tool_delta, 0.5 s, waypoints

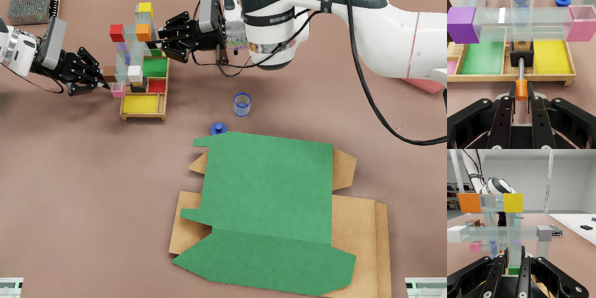R -160 688 576, -98 19 2, 3 2 100, 24. L -288 780 518, 79 61 -1, -1 0 -100, 16. Camera 834, 1 92 40, 100 -1 0

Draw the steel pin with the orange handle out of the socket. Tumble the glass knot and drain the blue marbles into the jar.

R477501507500499499476 L502501503500500500485
